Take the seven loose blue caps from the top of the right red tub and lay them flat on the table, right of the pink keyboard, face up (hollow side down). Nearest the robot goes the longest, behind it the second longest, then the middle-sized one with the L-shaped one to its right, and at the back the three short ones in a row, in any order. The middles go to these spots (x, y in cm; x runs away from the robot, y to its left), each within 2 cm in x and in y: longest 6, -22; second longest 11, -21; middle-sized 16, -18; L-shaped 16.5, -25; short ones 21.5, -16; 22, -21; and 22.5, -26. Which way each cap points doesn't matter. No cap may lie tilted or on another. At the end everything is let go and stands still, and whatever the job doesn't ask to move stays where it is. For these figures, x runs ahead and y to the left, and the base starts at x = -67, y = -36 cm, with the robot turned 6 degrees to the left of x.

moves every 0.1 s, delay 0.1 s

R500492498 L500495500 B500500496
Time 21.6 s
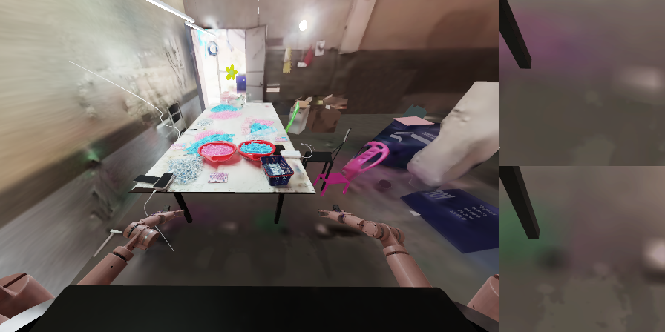C537 R614682379500569573600498502081e616625253 L387683380499569572600500502081e384624254 E500537

R501484497499503501500 L498494496
R502467494497507502500 L498484496
R502452491496510502500 L498476496
R505442490494514503500 L499466498
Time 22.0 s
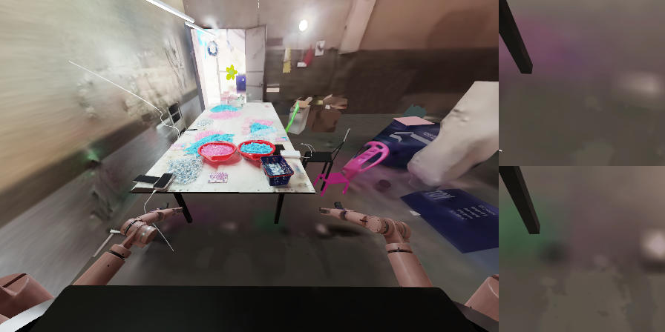C537 R614672376503572570600499497081e612625255 L387676380499569573600500502081e383624255 E500537

R507438488493516504500 L499458500
R508434489493518504500 L500455505
R510435488492519504500 L500455509
R511434488492519504500 L501455513
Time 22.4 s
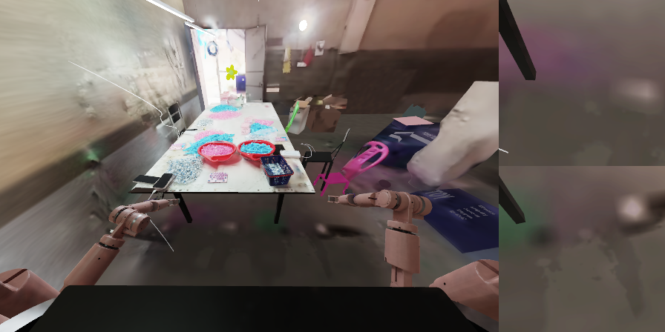C537 R617647369516580557596501473081e604622274 L387657382499569572600500502081e380623261 E500537

R512435487492519504500 L501456517
R512436487494517504500 L502462519
R512437487495515504500 L501466520
R510446490496511503500 L501474516
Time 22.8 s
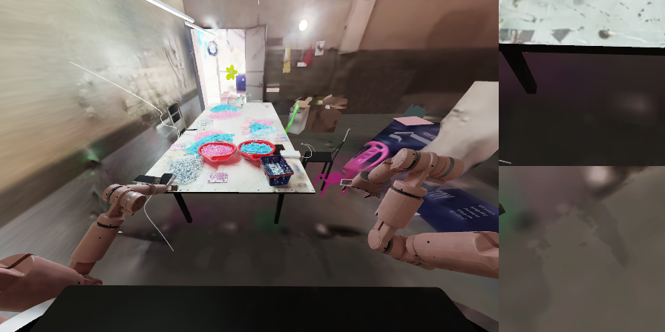C537 R622621362525588541586500448081e602607302 L389639389499569572600500501081e379619276 E500537

R508455493497508502500e494458535 L500480514
R506470494498505501500e480472521 L499489508
R500481497 L499493505
R499492499
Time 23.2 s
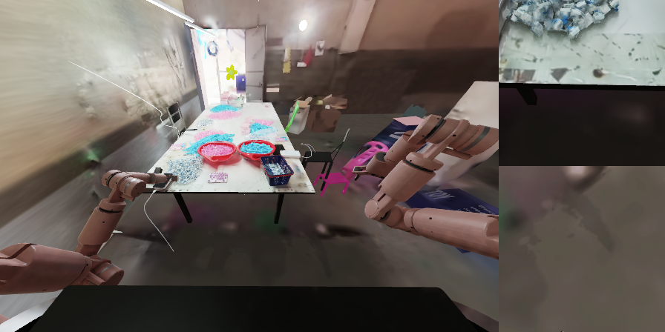C537 R626604358528589535580498440081e601592315 L389630395499568573600500501081e379615286 E500537

R499498500e494498501 L499503498
L499505497
L498505497
L498505497
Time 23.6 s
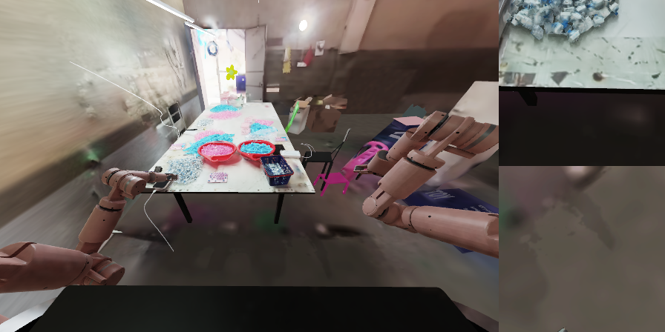C537 R626603358527590535580499440081e600590317 L389629396499568573600500501081e379615287 E500537

L499505497
L499502499
hold
hold
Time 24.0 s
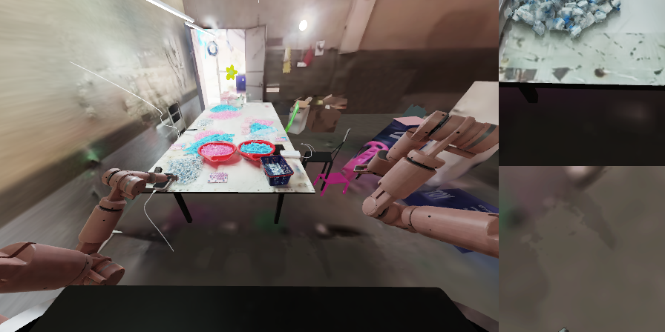C537 R626603358527590535580499440081e599590317 L389630395499569572600500501081e379615287 E500537

B505499504
B510498508
B515497512
B518496514
B519496515
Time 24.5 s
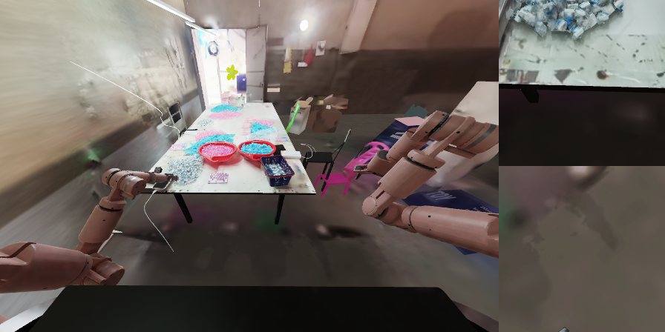C537 R625603359527590535580499440081e599590318 L389630395499569572600500502081e379615287 E500537

B519496515
B519496515
B519495515
B519495515
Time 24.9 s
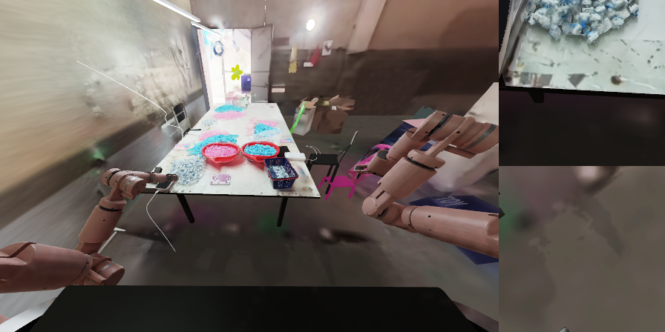C537 R626607359527590535580499441081e600594317 L389634395498569572600500502081e380619287 E500537

B518495514
B518495514
B518495515
B519495515
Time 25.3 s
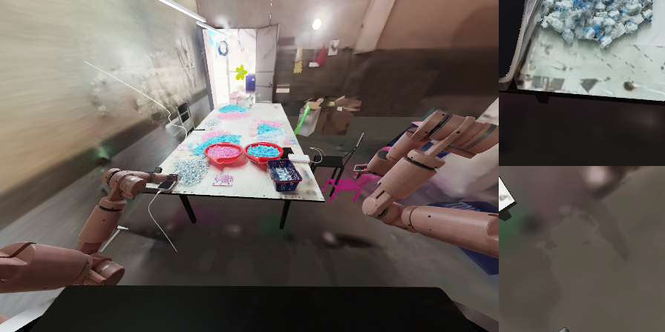C538 R630606362527590535580499440081e604593321 L394633399499569572600500501081e383618291 E500537

B519495515
B519495515
B519495515
B519495515
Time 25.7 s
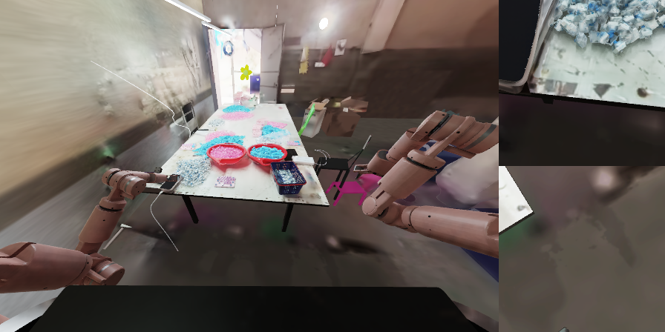C538 R629609357527590535581499441081e603596316 L392636391498569572600500503081e383621283 E500537

B519496515
B519496515
B519495514
B519495514
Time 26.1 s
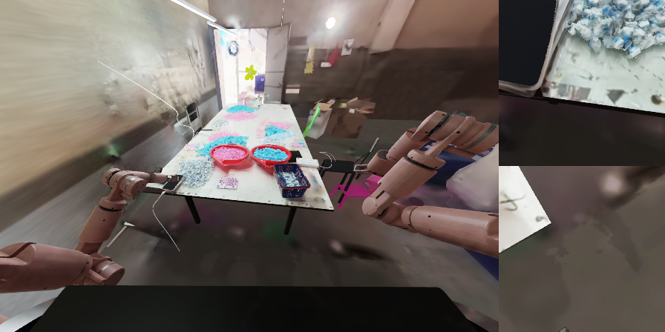C537 R628606359527590535581499441081e602592318 L391632395498569572600500502081e381617287 E500537

B518495515
B518495515
B518495515
B519495515
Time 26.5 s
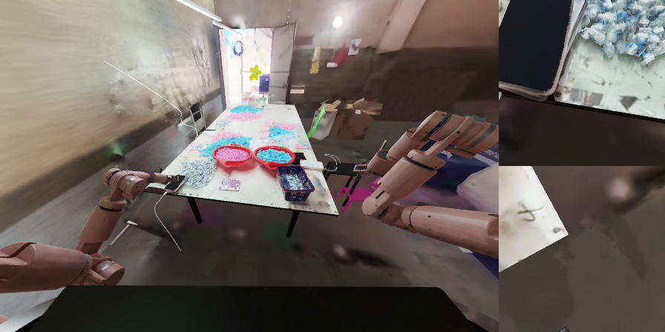C537 R626607362527590535581499441081e599594321 L388634398498569572600500502081e379619290 E500537

B519495515
B519495515
B519495515
B518495514
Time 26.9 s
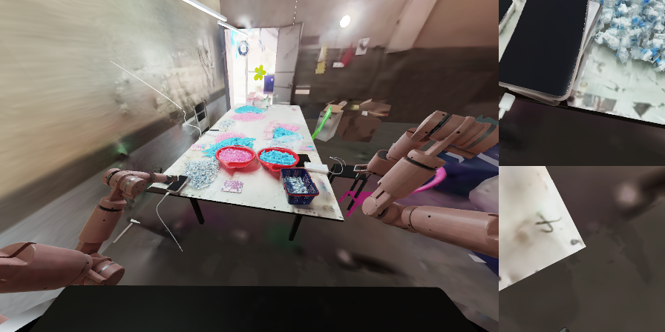C538 R628608355527590535580499440081e602595314 L391635393499569572600500501081e381620285 E500537

B518495514
B518495515
B519495515
B519496515
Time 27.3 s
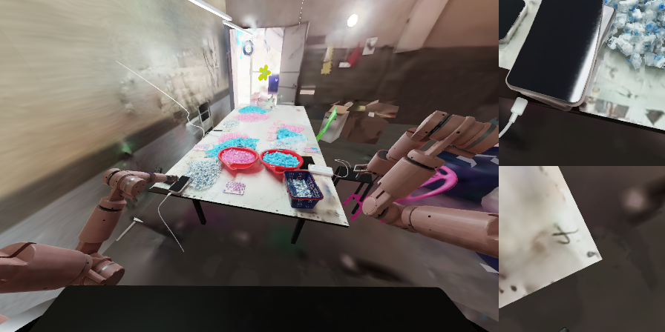C537 R624607354527590535580499441081e598594313 L387634390498569572600500502081e378619282 E500537

B519496515
B519496515
B519496515
B519496515
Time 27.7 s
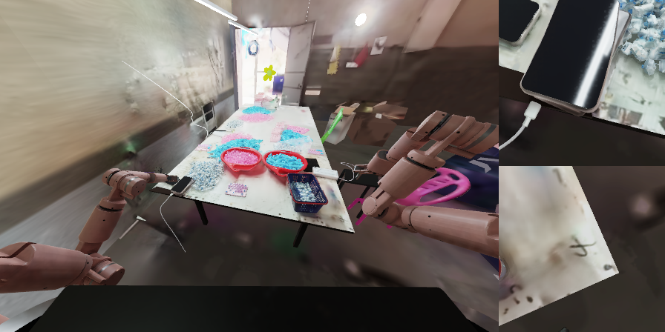C538 R623607358527590535580499440081e597594316 L386634394498569572600500502081e377619286 E500537

B519496515
B519496515
B519497515
B519497514
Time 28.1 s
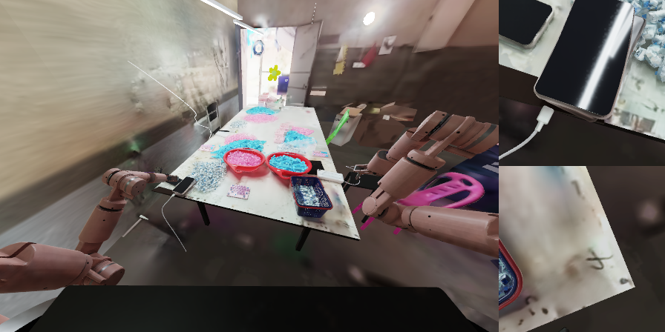C537 R627610357527590535580499440081e601597315 L391636394499569572600500502081e381621286 E500537

B519497514
B519498514
B519498515
B519498515
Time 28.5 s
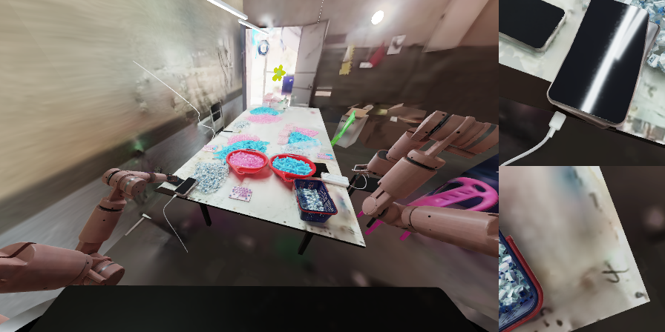C537 R625604361527590535580499440081e599591319 L389631398499569572600500501081e378616290 E500537

B519498515
B519497515
B519497515
B519497515
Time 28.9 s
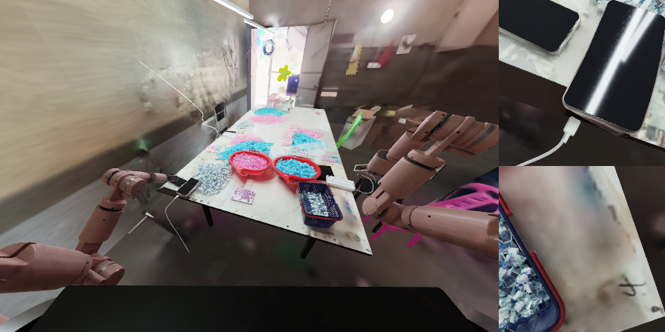C538 R628607358527590535581499441081e602594316 L391634393498569572600500503081e382619284 E500537

B519498515
B519498515
B519498515
B519498515
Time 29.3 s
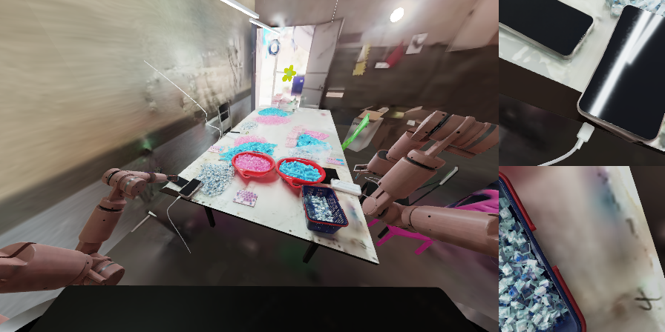C537 R627605359527590535580499440081e601592317 L390632395499569572600500502081e381617287 E500537

B519497515
B519497515
B519497514
B520497514
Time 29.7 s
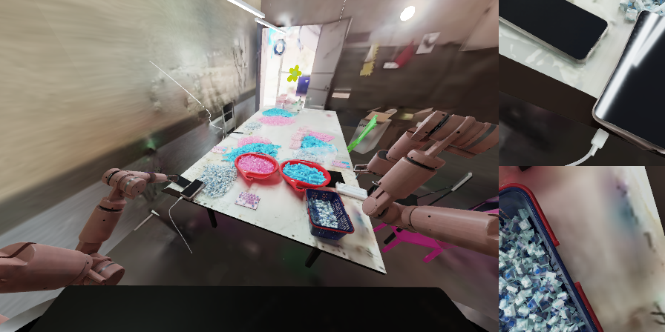C537 R627604358527590535581499441081e601591317 L390631393498569572600500502081e381616285 E500537

B520498514
B520498515
B520498515
B519498515
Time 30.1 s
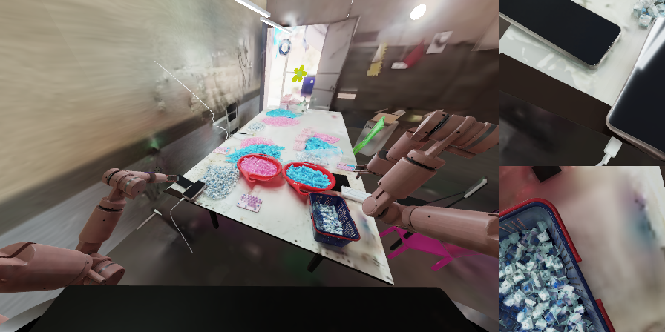C537 R628605359527590535580499440081e602592318 L391632396499569572600500502081e382617288 E500537

B519497515
B519497515
B519497515
B519497515
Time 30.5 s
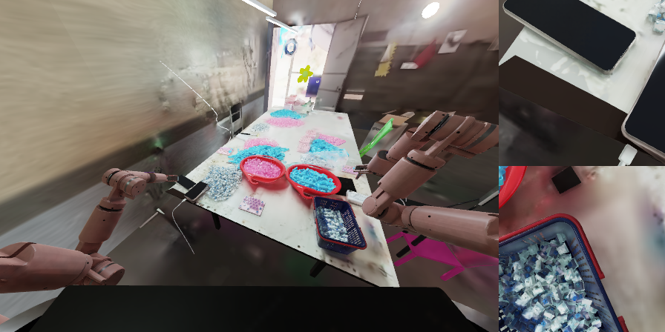C538 R628607358527590535580499440081e601594317 L391634397499569572600500501081e381619289 E500537

B519498515
B519498515
B520498515
B520497515
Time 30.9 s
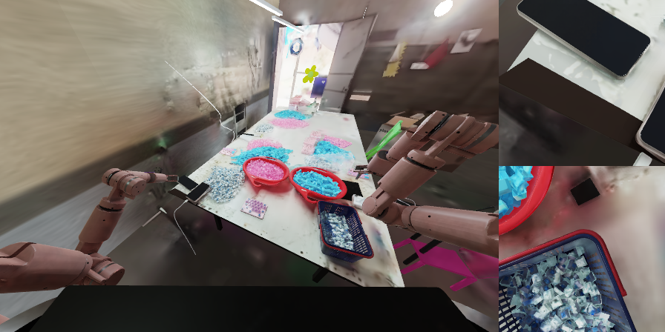C537 R629606359527590535581499441081e603593318 L392633395498569572600500502081e383618286 E500537

B520497515
B520497514
B519497514
B519497514
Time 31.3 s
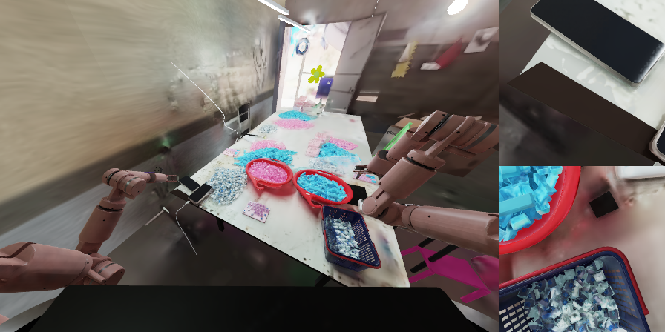C537 R628605358527590535580499441081e602592317 L391632394498569572600500502081e382617286 E500537

B519497515
B519498515
B519498515
B520498515
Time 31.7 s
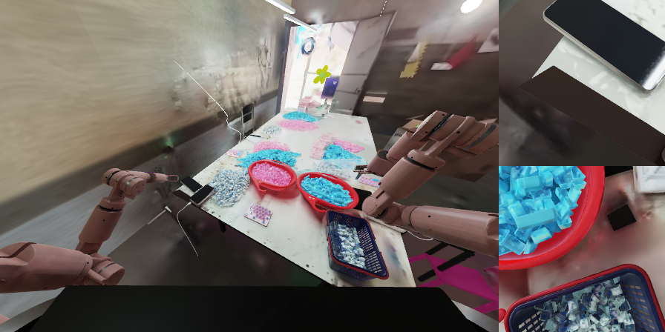C538 R626606356527590534579499439081e599593315 L390633395500569572600500500081e379618288 E500537

B520497515
B520497515
B520497515
B519497515
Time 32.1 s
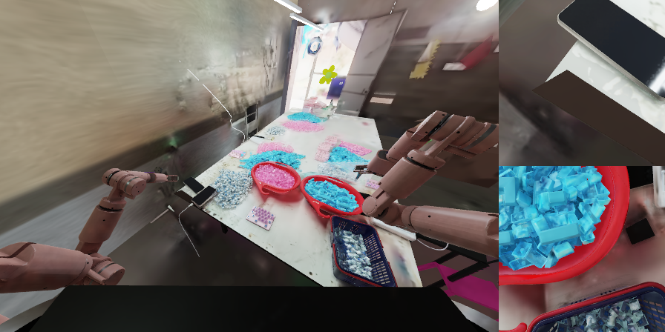C537 R623602358527590535580499440081e597589317 L387628396499569572600500501081e376614288 E500537

B519497515
B519497514
B519497515
B520497515
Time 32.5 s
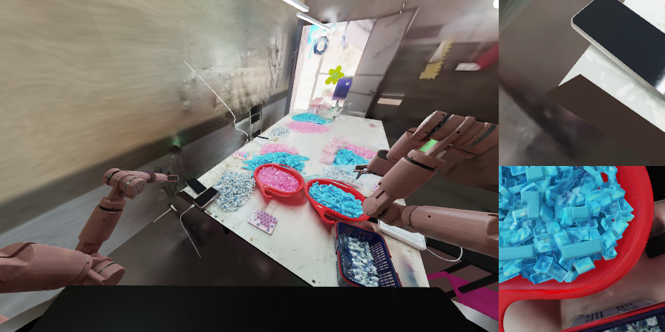C537 R627606359527590535580499440081e600593318 L390633397499569572600500501081e380618289 E500537

B520497515
B520498515
B520498515
B514498511
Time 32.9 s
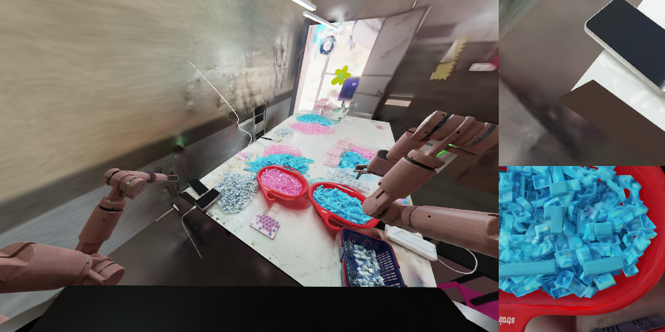C537 R627605354527590535581499441081e601592313 L390632390498569572600500502081e381617281 E500537

B509499506
hold
hold
hold
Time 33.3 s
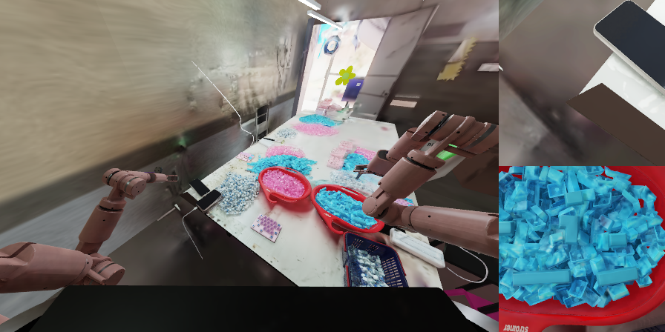C537 R626607360527590535580499441081e599594318 L389633395498569572600500502081e379618287 E500537

hold
R496509501498500502500
R492517502495499504500
R482535502491498507500
R475549503488498509500e462507488
R474554501485498511500e462502491
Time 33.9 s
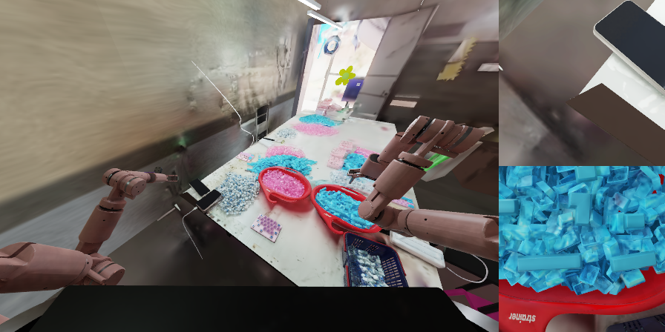C537 R621617361520594526581499442081e595596316 L389633395498569572600500502081e379618287 E500537

R473554500484497512500
R482545499486498510500
R488537497488498509500
R494525498492499506500
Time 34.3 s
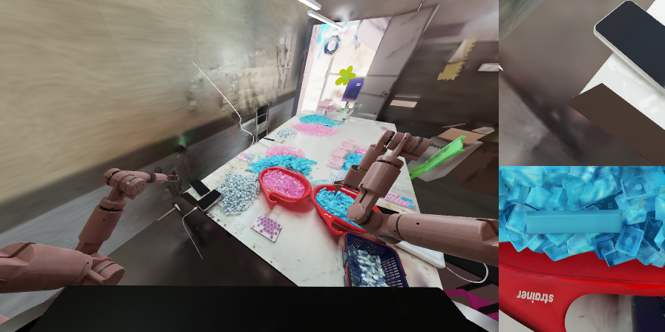C537 R612638361504600506583500444081e586596314 L389633395498569572600500502081e379618287 E500537

R497516498496500503500e496499500
R499507499e494499499
R499501499
hold
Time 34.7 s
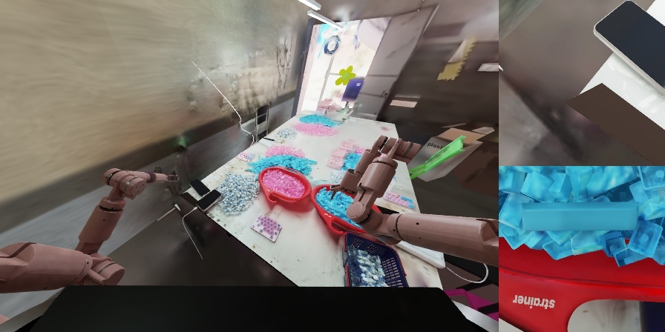C537 R611644360500600500583500444081e586596314 L389633395498569572600500502081e379618287 E500537

hold
R499507499
R498513498
R498518496500499500500
R498522496
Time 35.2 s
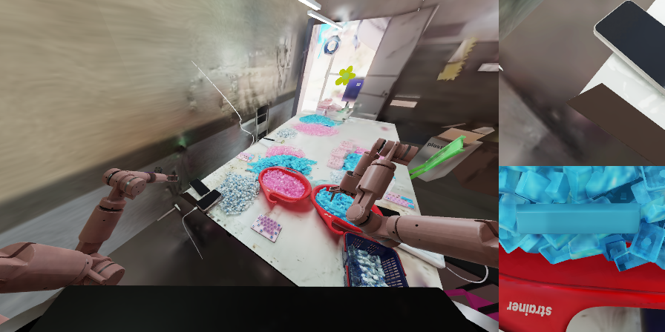C537 R611647360500600500583500445081e585598313 L389633395498569572600500502081e379618287 E500537

R498520497
R498516498
R499511499
R500508500
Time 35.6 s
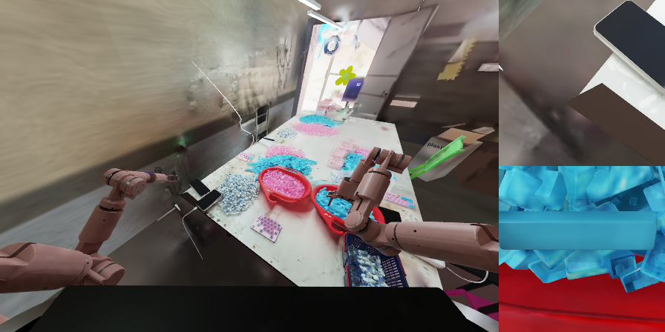C537 R610655359500600501584500445081e584601310 L389633395498569572600500502081e379618287 E500537

R500504500500500500487
R500501499500500500487
R500500500500500500491
hold
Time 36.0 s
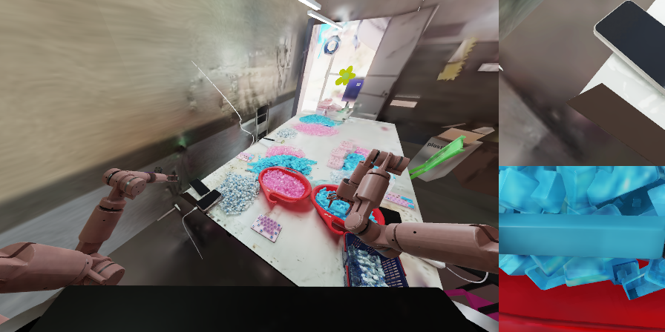C537 R610656359500600500584500445073e584602309 L389633395498569572600500502081e379618287 E500537

hold
hold
R500500500500500499506
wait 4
R500492500
R500483500
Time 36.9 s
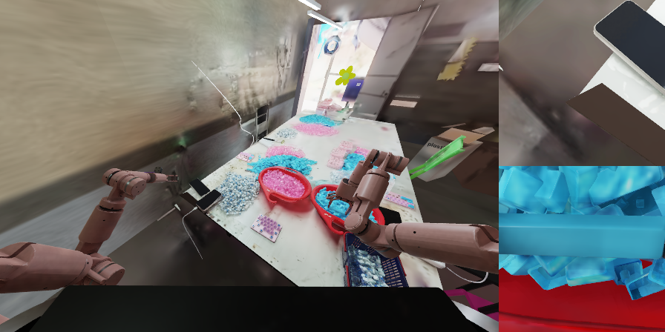C537 R610656359500600500584500446073e583602309 L389633395498569572600500502081e379618287 E500537

R486477489
R473474478
R461484469
R453494463
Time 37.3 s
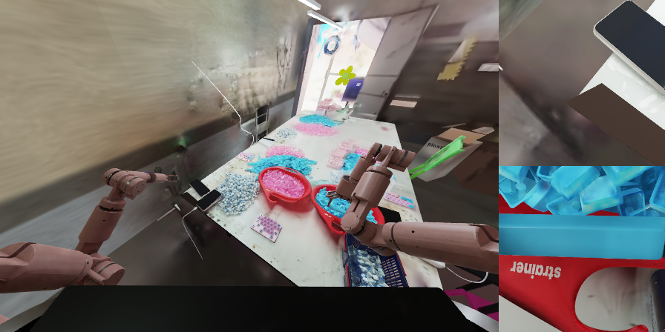C537 R602647353501600501584500445073e578601306 L389633395498569572600500502081e379618287 E500537

R449501459500501501500
R449503459e455502457
R450509459e458502451
R449513459499501500500
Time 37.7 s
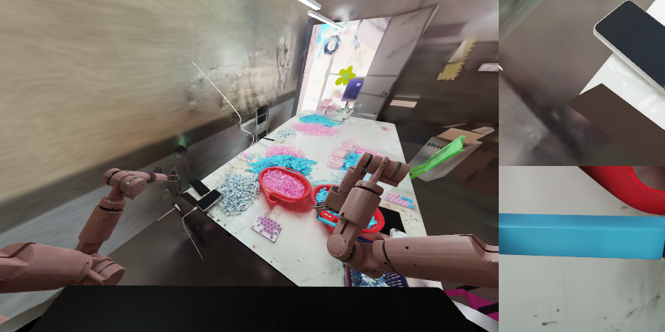C537 R581647336500600501583501444073e562604291 L389633395498569572600500502081e379618287 E500537

R451518460
R471511477e499511470 Le500500500
R472513476500500501500e507515471
R465520469
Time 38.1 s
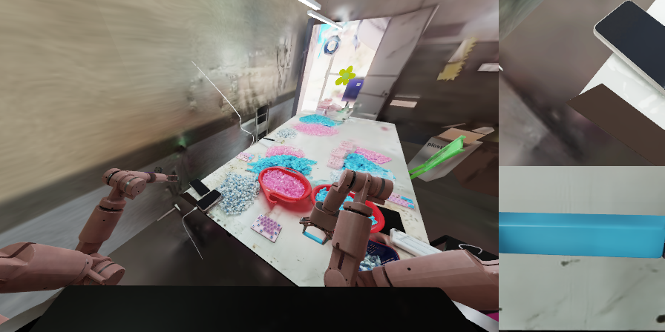C537 R565653322500600500582500443073e554606272 L389633395498569572600500502081e379618287 E500537

R475513477e502507472 Le500500500
R475513478499501501500e508508477
R470521476
R468525472
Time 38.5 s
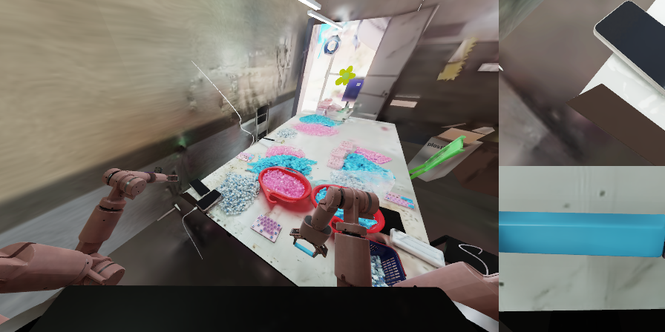C537 R553660312500600501581501441073e556610258 L389633395498569572600500502081e379618287 E500537

R477526478e516511479
R483527484e522515489
R494525492
R498522496
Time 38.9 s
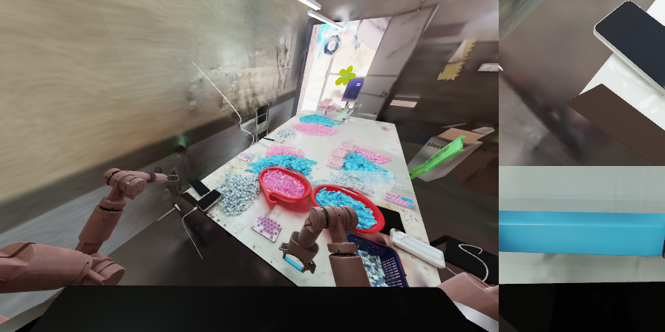C537 R543671304499600501581501441073e561614249 L389633395498569572600500502081e379618287 E500537

R499516498e517511505
R500510499e520513510
R502505502500500499514
R501501500500500499508
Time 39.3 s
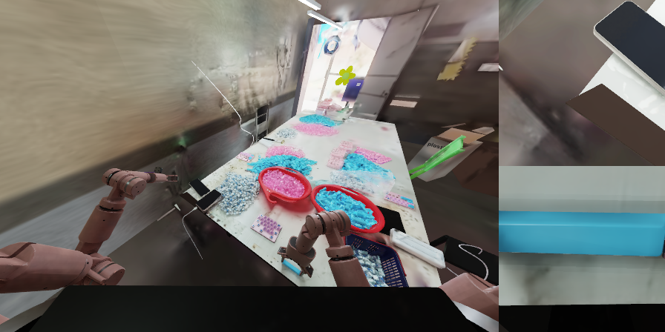C537 R543677304499600500581501441074e567618249 L389633395498569572600500502081e379618287 E500537

R500500500500500500507e509505506
Re509505506
hold
hold
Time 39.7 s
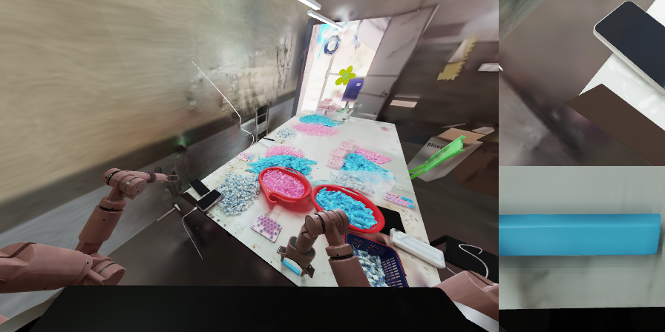C537 R543677304500600500581500441080e569619251 L389633395498569572600500502081e379618287 E500537

hold
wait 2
R500492500
R500483500
R508469505
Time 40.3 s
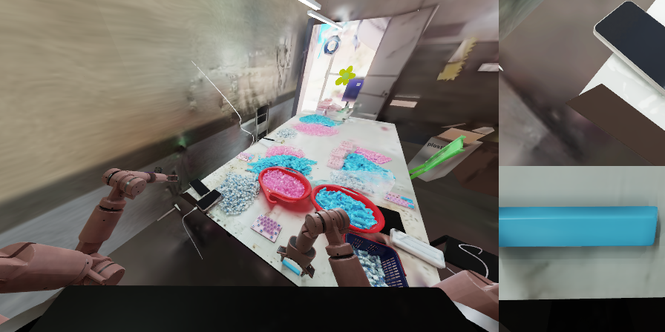C537 R543675303500600500581500441080e569619253 L389633395498569572600500502081e379618287 E500537

R516458509e505501533
R531460518e513503543
R546465526502499500500
R551470528501498500485
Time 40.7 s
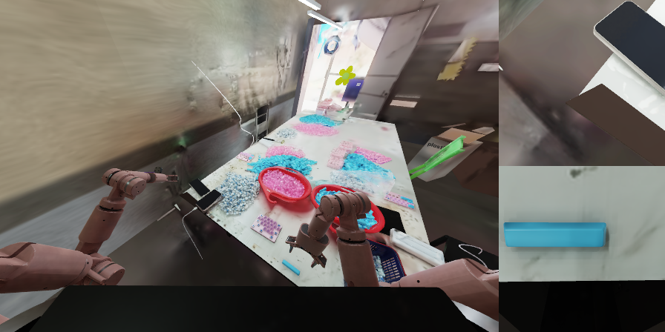C537 R553659308499600499582500442080e570618265 L389633395498569572600500502081e379618287 E500537

R553473529501498499485
R554474529501498499488e478481528
R551475525500499501500
R551479526500499501500
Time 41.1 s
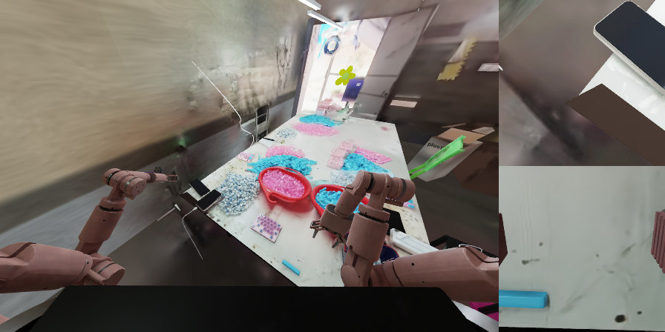C537 R576648319500600500585499447065e571615282 L389633395498569572600500502081e379618287 E500537

R554481528501498500500e512481545
R556485529501498500500e521483543
R555488529500498501500
R557490529500498500500
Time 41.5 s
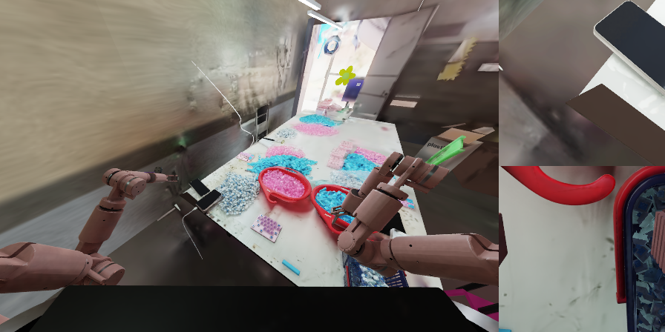C537 R599641331500600500587500450065e576607299 L389633395498569572600500502081e379618287 E500537

R558492530501498499500e530480533
R552495527501498500500e521479528
R544497523500498501500
R535504516
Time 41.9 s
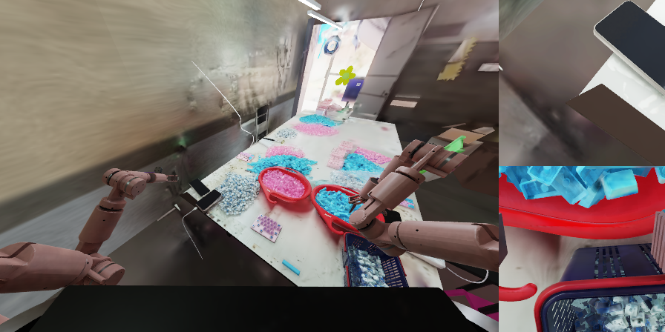C537 R622639343500600500589500454065e589601312 L389633395498569572600500502081e379618287 E500537

R526510511
R512512504
R502511499
R499507499
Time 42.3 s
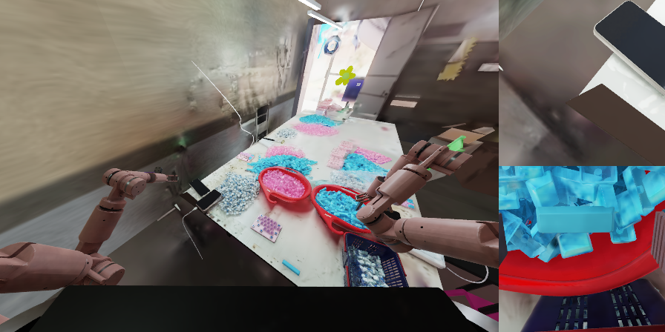C537 R631642346500600500589500455065e595600314 L389633395498569572600500502081e379618287 E500537

hold
hold
hold
R499505499
R498510497
